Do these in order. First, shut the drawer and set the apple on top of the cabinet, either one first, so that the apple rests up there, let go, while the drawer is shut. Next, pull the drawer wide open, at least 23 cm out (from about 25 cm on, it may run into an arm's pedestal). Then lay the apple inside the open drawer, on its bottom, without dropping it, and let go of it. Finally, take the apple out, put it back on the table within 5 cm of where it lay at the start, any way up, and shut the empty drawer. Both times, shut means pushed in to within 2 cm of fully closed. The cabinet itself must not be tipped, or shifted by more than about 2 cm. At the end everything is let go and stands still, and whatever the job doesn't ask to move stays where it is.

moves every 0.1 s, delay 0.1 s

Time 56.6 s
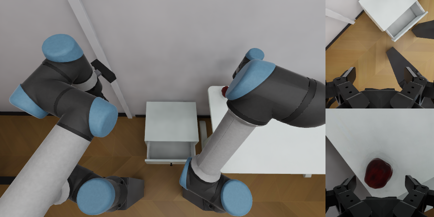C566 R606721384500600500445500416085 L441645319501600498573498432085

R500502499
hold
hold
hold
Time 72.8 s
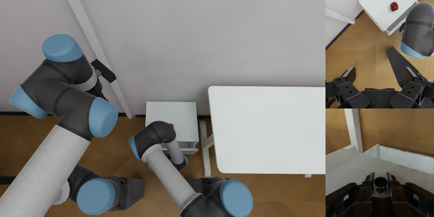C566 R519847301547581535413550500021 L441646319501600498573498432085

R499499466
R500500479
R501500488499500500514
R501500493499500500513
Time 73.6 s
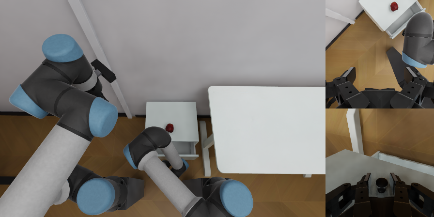C566 R519845290547581534414550500034 L441646319501600498573498432085

R486433495483507510500
R486420499478510513500
R488421506477510514500
R489425511477510514500
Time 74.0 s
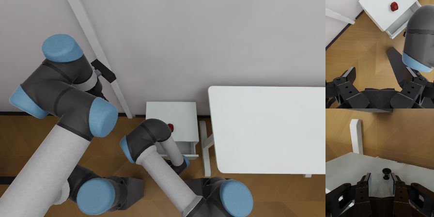C566 R516831288544587521411545499034 L441646319501600498573498432085

R491440522480509513500
R492452531481508512500
R493470542482508511500
R493484550482508511500
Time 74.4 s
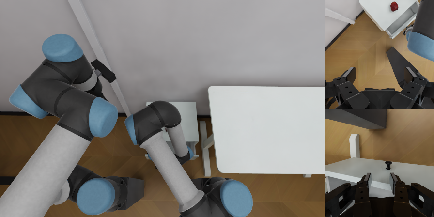C566 R513816292536593501407536498034 L441646319501600498573498432085

R494501549485507510500
R495514546488506508500
R496530537492504506500
R497544528495502504500
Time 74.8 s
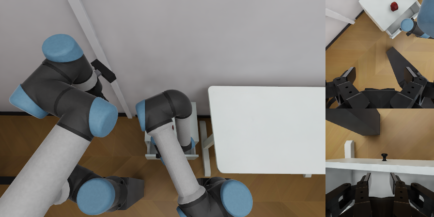C566 R512815302528595486404529500034 L441646319501600498573498432085

R498546516497501502500
R498544507
R498532496
R498522488
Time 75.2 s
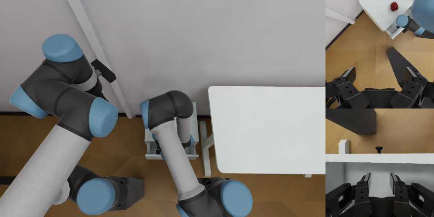C566 R511825306526595483404527500034 L441646319501600498573498432085

R498513484
R498507482
R498503477
R498500471
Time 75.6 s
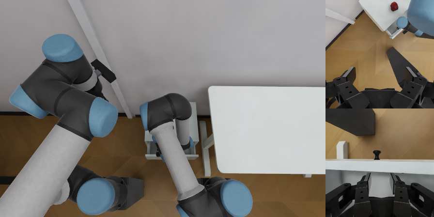C566 R511829303527595482404527500034 L441646319501600498573498432085

R497499455
R497498439
R496498426
R496497418
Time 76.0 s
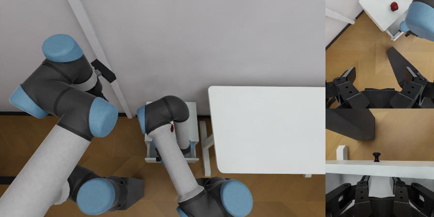C566 R511829294526595483404527500034 L441646319501600498573498432085

R497497425
R497497434
R498498448
R498498458
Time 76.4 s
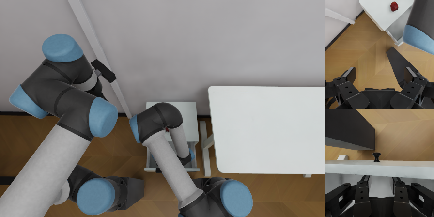C566 R511829276526595483404527500034 L441646319501600498573498432085

R499499472
R499499482
R500499489
R500499494
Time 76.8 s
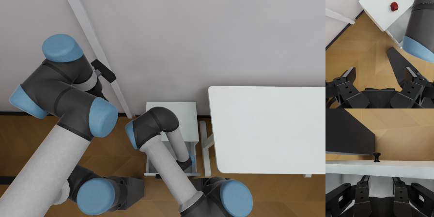C566 R511829268526595483404527500034 L441646319501600498573498432085

R500500496
R500500497
R500500498
hold
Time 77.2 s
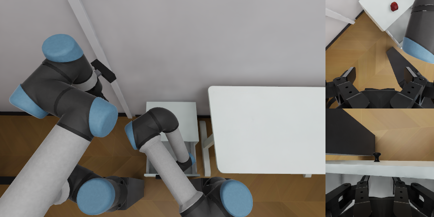C566 R511828267526595483404527500034 L441646319501600498573498432085

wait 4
R500489504501500501500
R500477508502500502500
R500461516503500504505
R500449524504500505505
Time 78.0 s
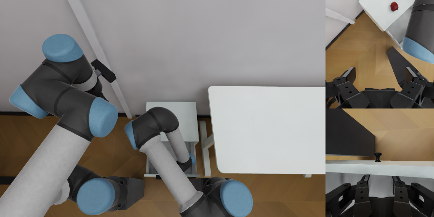C566 R511826267526595483403526500034 L441646319501600498573498432085

R501447536504500506511
R501448546505500506511
R503455560505500506515
R504462572506500507514
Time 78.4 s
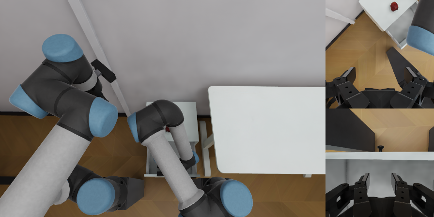C566 R511815274522596485402522500042 L441646319501600498573498432085

R505466587506500507519
R507469598507500508519
R508470606507500508521
R508470611507499509521
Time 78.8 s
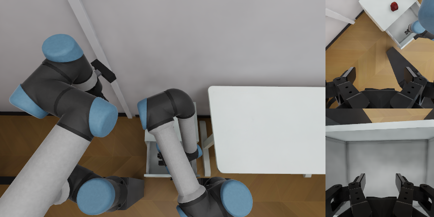C566 R512806292516598489401516500058 L441646319501600498573498432085

R509472614508499509521
R509474616508499509520
R509480613508500509511
R509485611507500508510
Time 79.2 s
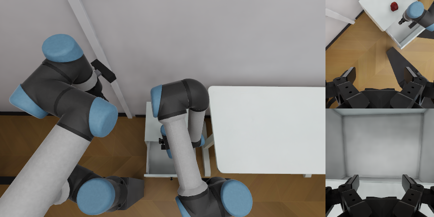C566 R512800318508599494400508500079 L441646319501600498573498432085

R508490596506500507500
R507494583506500506500
R505496559504500504500
R504497540503500503500
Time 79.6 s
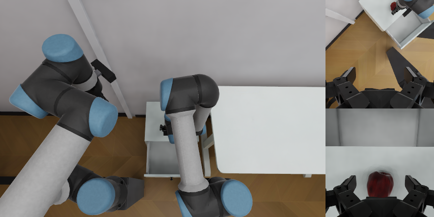C566 R513798340502600498400502500085 L441646319501600498573498432085

R503497524
R502497515
R502497510
R501497508
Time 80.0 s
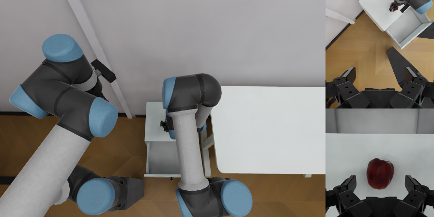C566 R514798346500600499400500500085 L441646319501600498573498432085

R501497507
R501498505
R500498503
hold
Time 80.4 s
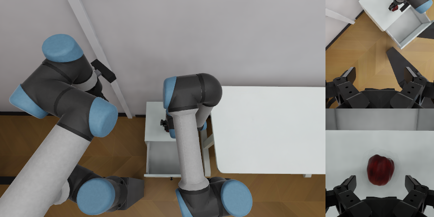C566 R514798348500600500400500500085 L441646319501600498573498432085

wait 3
R500501498
R500501498
R500501498
hold
hold
R500510499
R500518499
R501531499
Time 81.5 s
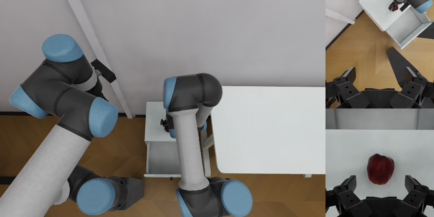C566 R514798348500600500400500500085 L441646319501600498573498432085

R501542499
R501543499
R501541500
R501535500
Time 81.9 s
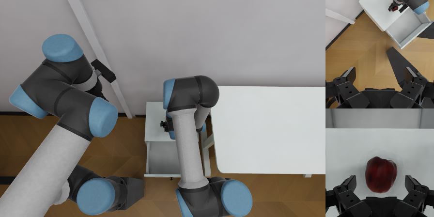C566 R514806348500600500400500500085 L441646319501600498573498432085

R501530500
R501521501
R501514501
R500508501501500500460
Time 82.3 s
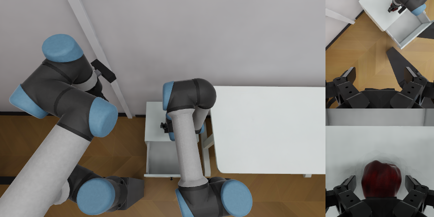C566 R514814347500600500400500500085 L441646319501600498573498432085

R501504501501500500460
R501502501500500500460
hold
R501500501500500500460
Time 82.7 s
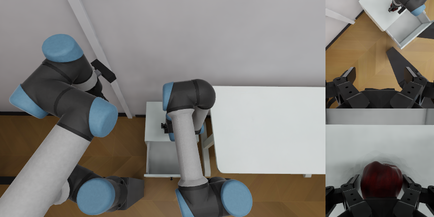C566 R514815348500600500400500500066 L441646319501600498573498432085

R500500500500500500460
R500500500500500500460
R500500500500500500460
R500489500500500500460
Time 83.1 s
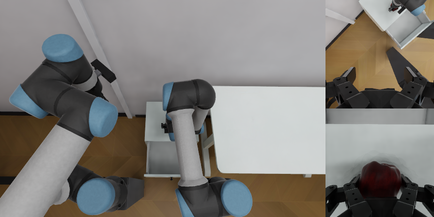C566 R514815348500600500400500500061 L441646319501600498573498432085

R500477500
R500467500
R500459500
R500466500
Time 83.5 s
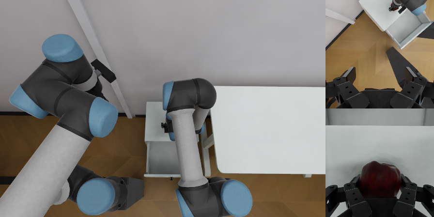C566 R514811348500600500400500500061 L441646319501600498573498432085

R500475500
R500484500
R500490500
R500495500
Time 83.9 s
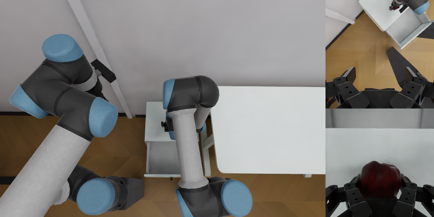C566 R514805348500600500400500500061 L441646319501600498573498432085

R500498501
hold
R500502501
R500502500
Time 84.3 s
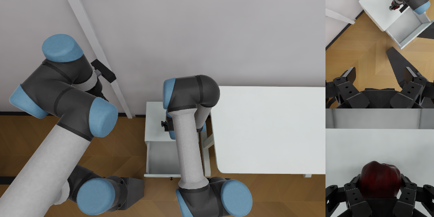C566 R514803348500600500400500500061 L441646319501600498573498432085

R500502500
R500502500
R500502500
R500502499
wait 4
R498499488
R496499476
R493498453
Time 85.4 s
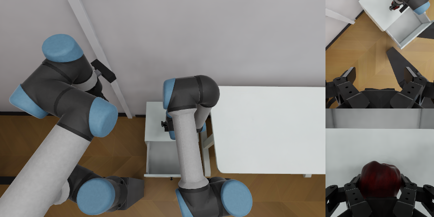C566 R514804347500600500400500500061 L441646319501600498573498432085

R489497433
R486496415
R484496403
R484500404
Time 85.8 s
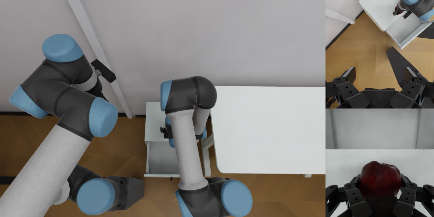C566 R512803333500600500400500500061 L441646319501600498573498432085

R485505409
R487515422
R489524434
R492538448
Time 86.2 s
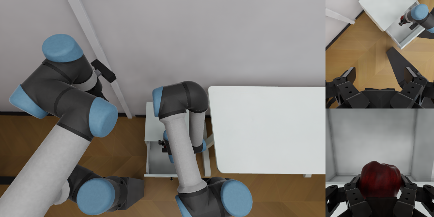C566 R509805311500600500400500500061 L441646319501600498573498432085

R494550459
R496568472
R497583482
R498595490
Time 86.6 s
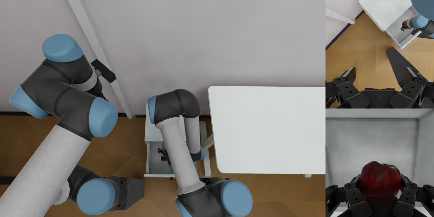C566 R508816301500600500400500500061 L441646319501600498573498432085

R499603494
R499598496
R500590497
R500571498
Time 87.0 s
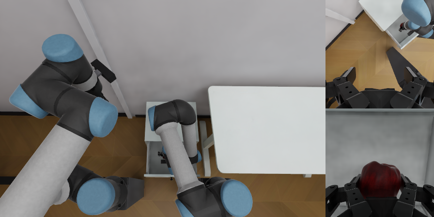C566 R508840299500600500400500500061 L441646319501600498573498432085

R500554498
R500538499
R499528499
R499518499
